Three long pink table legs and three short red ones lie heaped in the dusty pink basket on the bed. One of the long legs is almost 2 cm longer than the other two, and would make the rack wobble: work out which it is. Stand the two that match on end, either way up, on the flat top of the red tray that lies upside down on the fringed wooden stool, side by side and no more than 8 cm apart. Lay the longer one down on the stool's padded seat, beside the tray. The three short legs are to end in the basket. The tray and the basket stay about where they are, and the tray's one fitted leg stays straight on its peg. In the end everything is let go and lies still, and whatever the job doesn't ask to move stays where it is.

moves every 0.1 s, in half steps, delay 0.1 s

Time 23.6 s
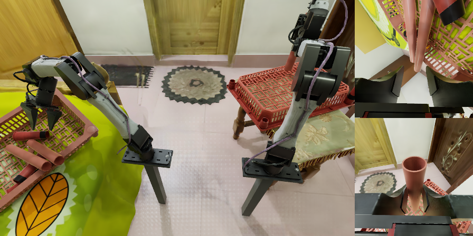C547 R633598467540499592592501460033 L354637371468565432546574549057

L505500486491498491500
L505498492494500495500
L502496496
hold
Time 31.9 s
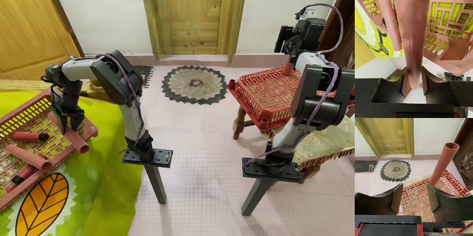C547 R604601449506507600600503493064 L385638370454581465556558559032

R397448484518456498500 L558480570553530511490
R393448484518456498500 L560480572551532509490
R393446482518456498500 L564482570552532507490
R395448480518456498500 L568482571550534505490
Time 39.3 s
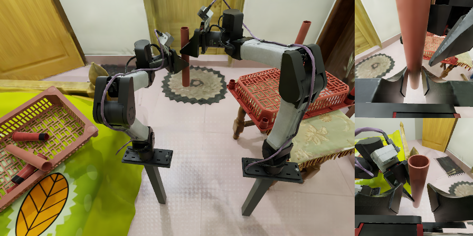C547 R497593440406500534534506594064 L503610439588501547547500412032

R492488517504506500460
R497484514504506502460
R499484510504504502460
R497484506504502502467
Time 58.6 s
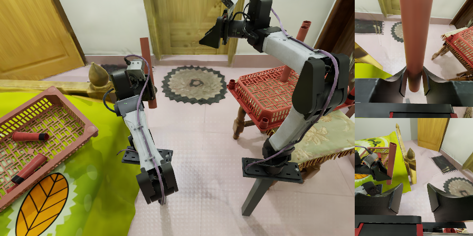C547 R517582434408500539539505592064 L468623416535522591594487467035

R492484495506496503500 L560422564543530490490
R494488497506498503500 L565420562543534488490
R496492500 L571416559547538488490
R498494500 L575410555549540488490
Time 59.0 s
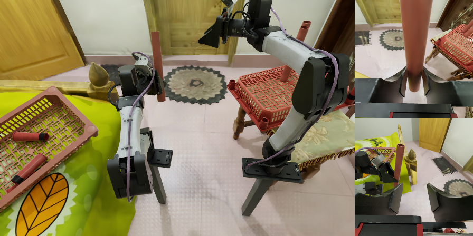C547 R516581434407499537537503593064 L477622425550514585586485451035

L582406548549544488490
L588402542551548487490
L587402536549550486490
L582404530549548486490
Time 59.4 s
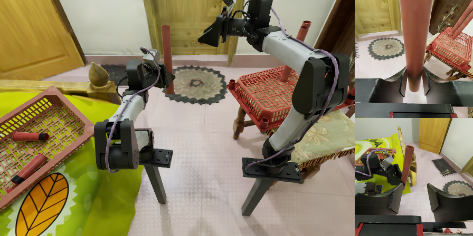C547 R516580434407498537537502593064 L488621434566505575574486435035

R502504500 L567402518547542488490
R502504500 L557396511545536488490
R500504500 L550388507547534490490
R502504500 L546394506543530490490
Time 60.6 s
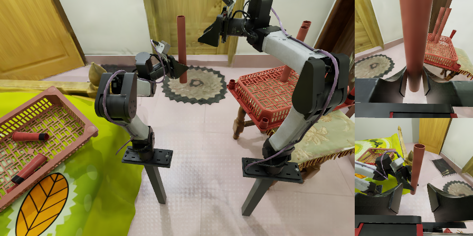C547 R516580434407497537537502593064 L502615441584490553553493415035

R500504500 L515440493521512494490
L512440495520510496490
L512444495518510496490
L511446495518510496490
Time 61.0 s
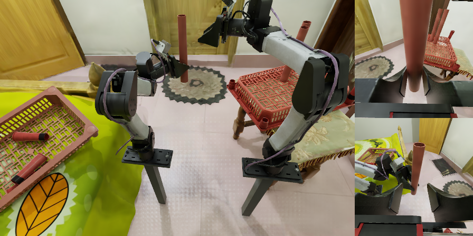C547 R516580434407498537537502593064 L503613440585488552551494414035

L509454495516508495490
L507472495510506497490
L504488496
L502496500
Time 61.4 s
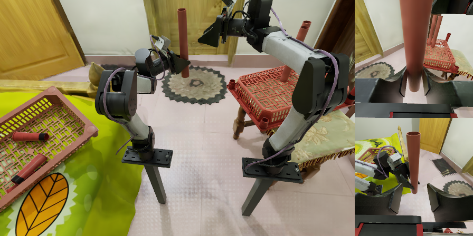C547 R516580434407498537537502593064 L504608440587483547548500412035

hold
hold
hold
hold
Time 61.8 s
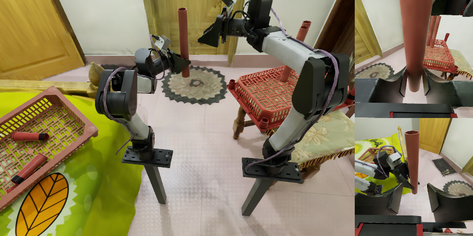C547 R516580434407498537537503593064 L504607439587483546547500412035

R494506501
R488510503
R471520509500500496500
R460526518503500494500
R449530529505502494500
R444532539505504492500
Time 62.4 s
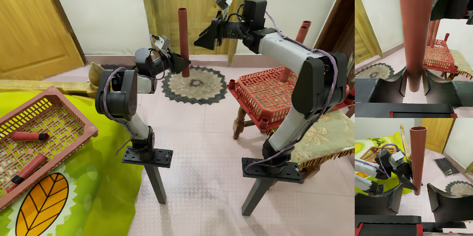C547 R510584433406500534534504594064 L504607439587483546547500412035

R444516545507506495500
R443494547510508499500
R450476544514508501500
R456472540514508501500
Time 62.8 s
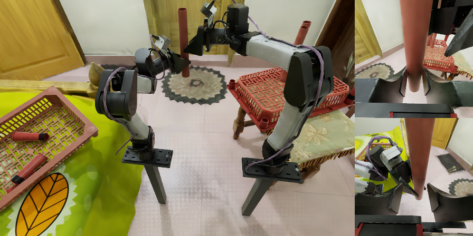C547 R500591436406505533533506594064 L504607439587483546547500412035

R471470535514508503500
R481470532514506503500
R492474525514506503460
R496470524514506503460
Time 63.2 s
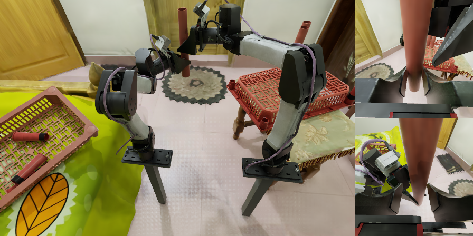C547 R496591438406505535535505594048 L504607439587483546547500412035

R496470520514504503460
R491470507512498503468 L498502502
R491470507510498503468
R491470507510498503468 L498502502
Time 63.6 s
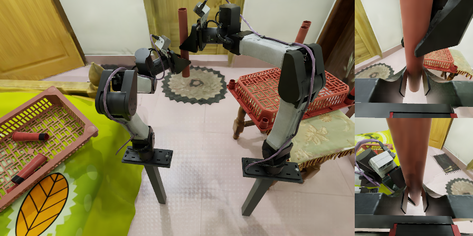C547 R497591441408505538538503592032 L504607439587483546547500412035

R491472505510498503490 L498504500498498502527
R494476501508498503490 L500508496498502502527
R496478500506498505490 L501510494498502502525
R502490502 L501504494
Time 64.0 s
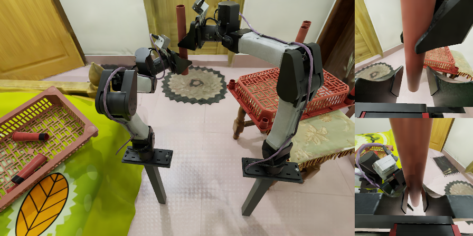C547 R495587441407502536536500593031 L504607440586483548548499413061

R506502505 L503504494
R506506505 L503504494
R506508503 L501504494
R504508502 L495506491
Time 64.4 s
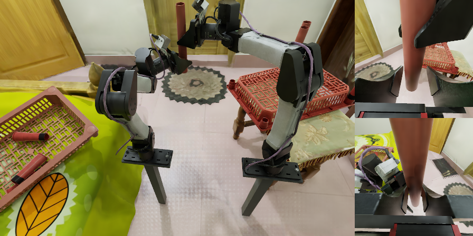C547 R495586441407501536536499593031 L504607440586483548549499413061

R502510500 L489506487
R508514497496504498490 L474510480
R514516495494506497490 L458508472
R531524489488514495490 L443506463
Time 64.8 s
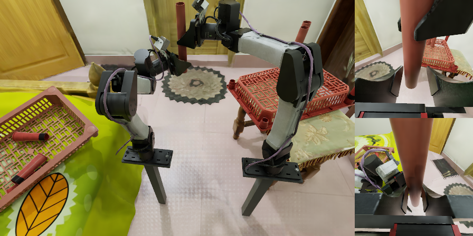C547 R495587441407501536536500593031 L501610439586485549549498413061

R548524480484520495490 L440502454504504498500
R569522468480530494490 L444498453506506499500
R586516462478536494490 L452496451506508499500
R592520458477540492490 L470494459504510498500
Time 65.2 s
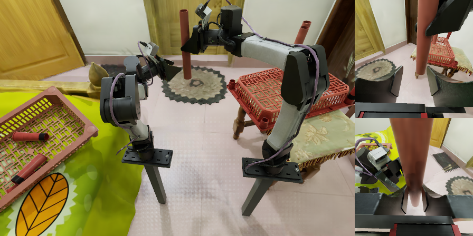C547 R501592437410507543544507590031 L490612434585485550551498414061

R594530462473542491490 L481494464504510498500
R592544464469542491490 L494494473504508498500
R593554466465542489490 L498500482500506498500
R594558464465542489490 L499502490
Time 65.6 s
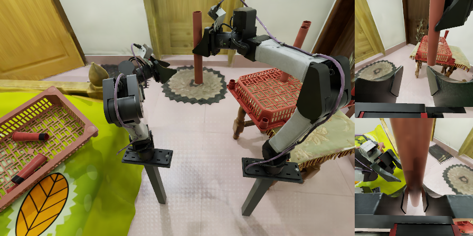C547 R513594432419514557559514580031 L488610430587483547548502412061

R596556461465542491490 L498504496
R596558457465542491490 L498506498
R596556457465542493490 L498506500
R594558456465542493490 L496506502
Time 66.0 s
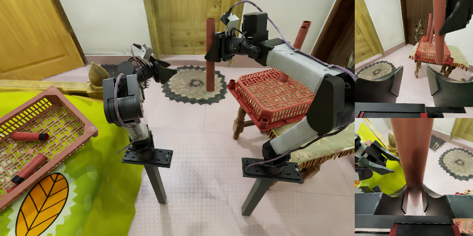C547 R526600427431524568572522565031 L488610430587483546547501412061

R595560454463542493490 L498504502
R593562454463540493490
R595562452463540493490
R595564450463540493490
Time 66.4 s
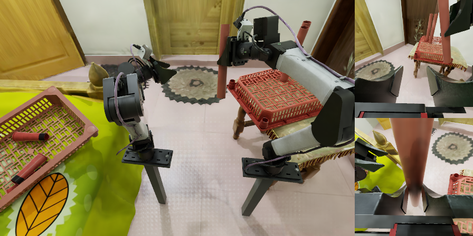C547 R539605423445535576583529547031 L487611430587483546547499412061

R593566446462540495490
R592566444464538495490
R590566444464538495490
R588564444462538497490
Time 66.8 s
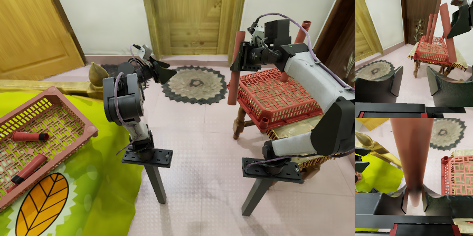C547 R552611418460545580591533527031 L487611430587483546547499412061

R586564442462538497490
R586564440462536499490
R584564437462536499490
R582564437462534499490
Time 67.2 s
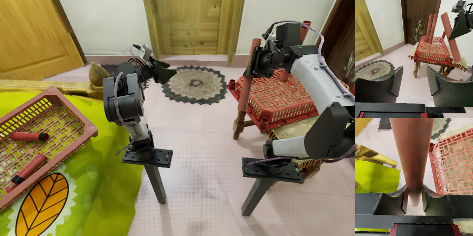C547 R566617414475556579593535504031 L487611430587483546547499412061

R578564437462532501490
R576564435462532501490
R574564437462530502490
R568566436462528502490
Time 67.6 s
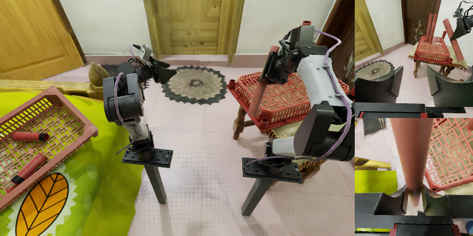C547 R580622409490565575591536481031 L487611430587483546547499412061

R568570438459526504490
R564568438459524506490
R564568438459524506490
R560564439461522508490
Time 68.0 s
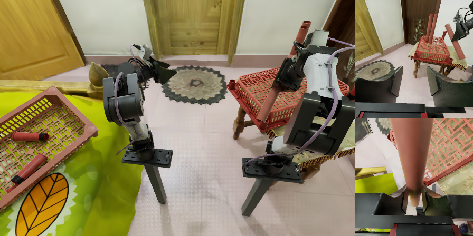C547 R594629404502575566585534459031 L487611430587483546547499412061

R560560441461522508490
R560556441461524508490
R559552443463524509490
R561544445463524507490
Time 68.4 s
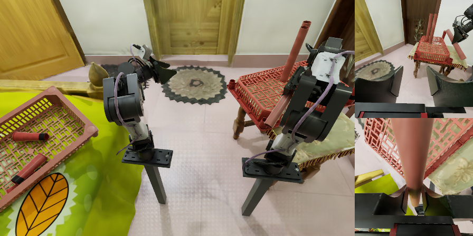C547 R606638400507584554575531442031 L487611430587483546547499412061

R565538450465524507490
R567534452465524507490
R565534452465524509490
R563534452465524511490
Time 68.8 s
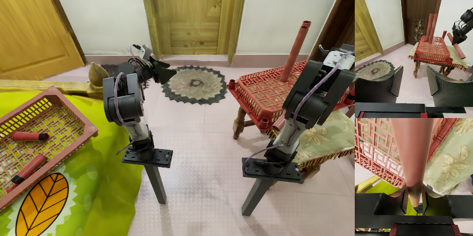C547 R619644396511590542564526428031 L487611430587483546547499412061

R561536451465524513490
R561536453465524513490
R558534455464526515490
R558534457464526517490
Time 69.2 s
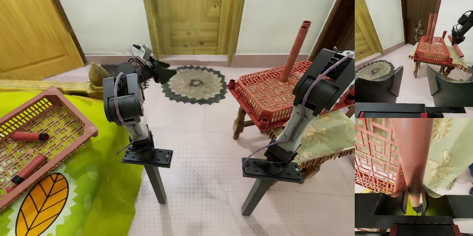C547 R632651394512594530553520418031 L487611430587483546547499412061

R556532459464528519490
R546532460464528519490
R532528461466524519490
R518520461468520519490
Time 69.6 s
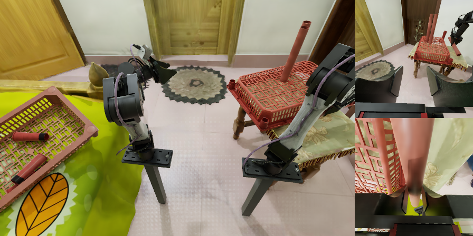C547 R646657394512597520541513410031 L487611430587483546547499412061

R500510460472514518490
R494506461474512518490
R488506461474512520490
R489508463476512520490
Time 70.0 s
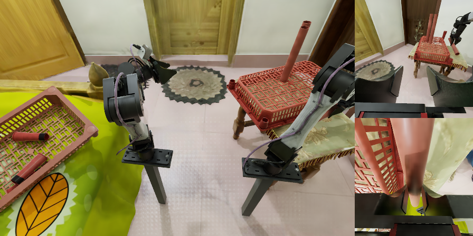C547 R651659394511598514535510407031 L487611430587483546547499412061

R487510463476510520490
R482508460476508520490
R479502462478506518490
R479502464478506518490
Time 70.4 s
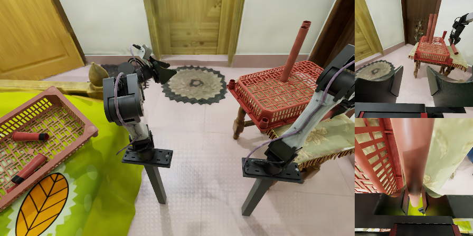C547 R654661394510599511531508405031 L487611430587483546547499412061

R479504464478506518490
R479504464478506518490
R473504461478506518490
R469500461480504516490
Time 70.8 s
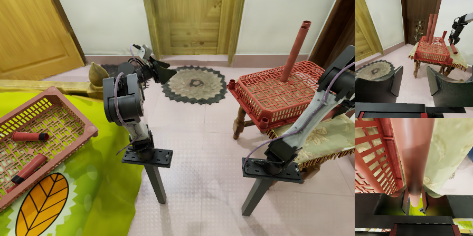C547 R656662395509599509529507404031 L487611430587483546547499412061

R467498461480502516490
R467496463480502516490
R467496463482502516490
R467496463482502516490
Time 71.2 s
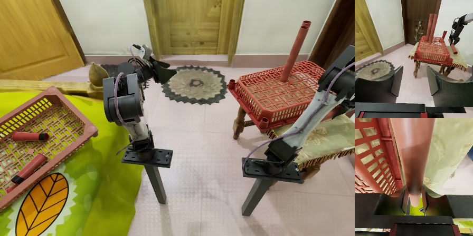C547 R656662394509599508528506404031 L487611430587483547547499412061

R469498465485502515490
R471498471487500515490
R476498480489500511490
R479498486493500509490
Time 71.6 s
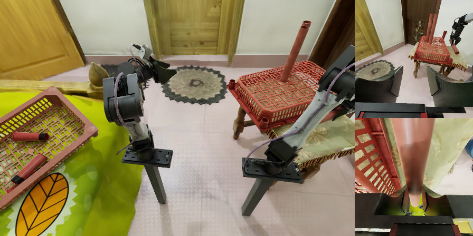C547 R654661391505600503527502404031 L487611430587483547547499412061

R485498493495500506490
R490500497
R496500500
hold
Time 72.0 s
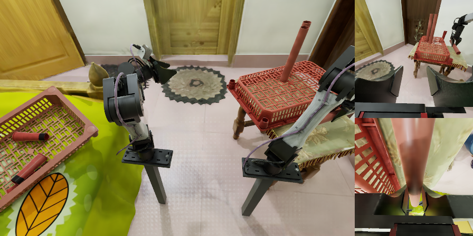C547 R652661389502600501527500404031 L487611430587483547547499412061

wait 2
R500508502
R500516500500500502490
R500534500500500504490
R500548500
R500550502499500506490
R502548502
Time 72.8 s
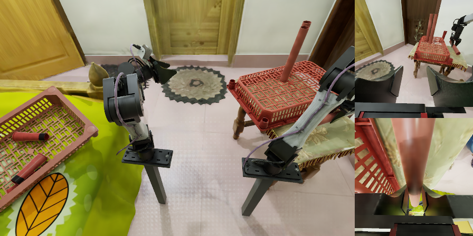C547 R651665389499600499527499404031 L487611430587483547547499412061

R504542504
R504540504
R504536504
R505534507
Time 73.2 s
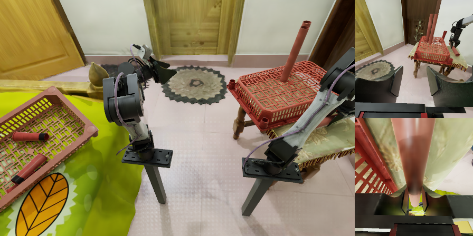C547 R651669389498600498527499404031 L487611430587483547547499412061

R506534505
R504534504
R502532504
R502530504
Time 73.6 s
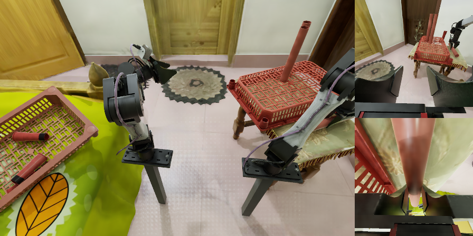C547 R651671389498600499527499404031 L487611430587483547547499412061

R502524504
R502522504
R500520502
R500518502
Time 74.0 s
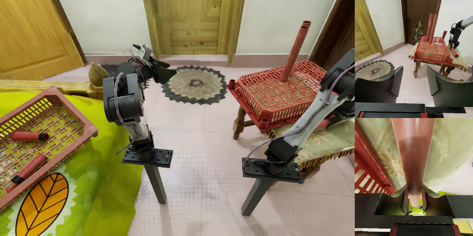C547 R652672389499600499527499404031 L487611430587483547547499412061

R500518502
R500518502
R500514502
R500510502
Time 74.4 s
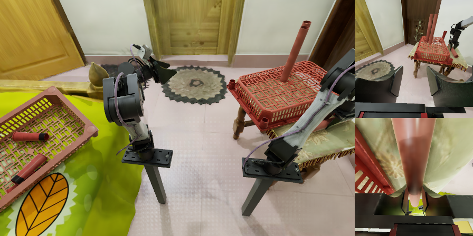C547 R651674389499600499527499404031 L487611430587483547547499412061

R504506504
R504506502
R504506502
R502504502
R502504502
R502504502
R502504502
R502504502
R502504502
R502504502
R502504502
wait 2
R502504502500498502521
R502504502500498502521
R502504502500500502519
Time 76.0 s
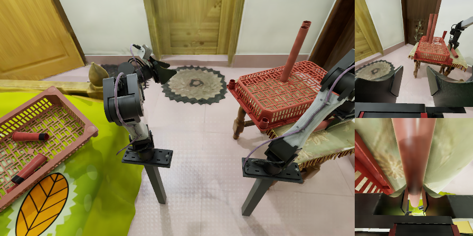C547 R652674388498600499526499404049 L487611430587483547547499412061

R497500508
R499500508
R499500508
R499500508
R499490506
R499482508
R499458508
R501436508
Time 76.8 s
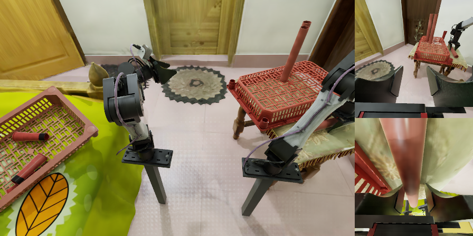C547 R652674388497600499526500403050 L487611430587483547547499412061

R503412508
R494394501
R481386492
R473384487495498506500
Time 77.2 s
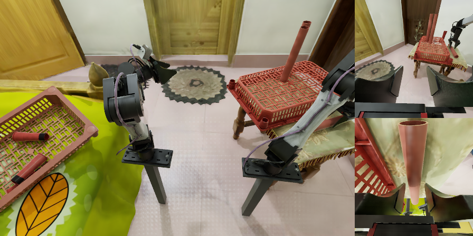C547 R657666391501600502526501403051 L487611430587483547547499412061

R469396485495498508500
R467406485495498506500
R467424483495498506500
R467436485495498506500
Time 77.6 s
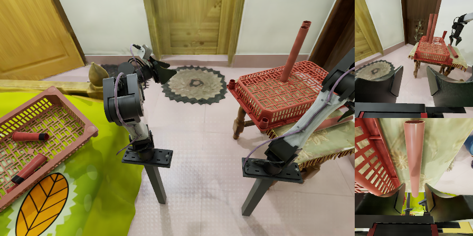C547 R656660391500600501526501403051 L487611430587483547547499412061

R471442487
R475442490
R477444490
R479444490
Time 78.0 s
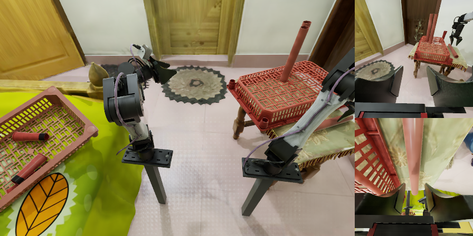C547 R655658390498600500526500403051 L487611430587483547547499412061

R479450490
R481458490
R483470490
R491484493
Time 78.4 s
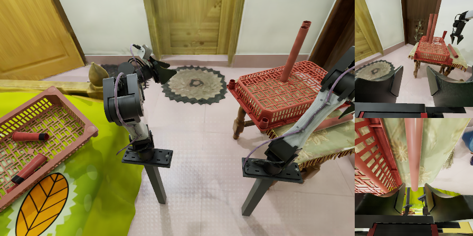C547 R653652390499600500527501404051 L487611430587483547547499412061

R496498496
R500504498
R502506498
R504506500
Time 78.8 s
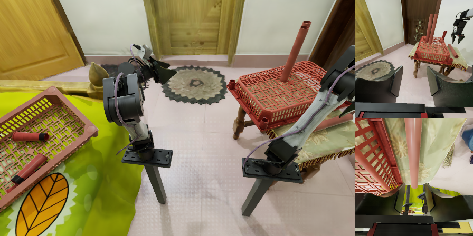C547 R652651389498600500527500404051 L487611430587483547547499412061

R504506500
R504506500
R502506500
R502506500
R502506500
R502506500
R502506500
R502506502
R502506502
R502504500
R502504500
R502504500
R502504500
R502504500
R502504500
R500504500
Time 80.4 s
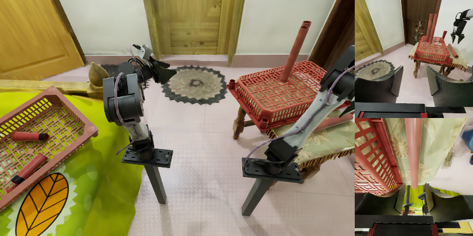C547 R653651389498600500527501404051 L487611430587483547547499412061

done
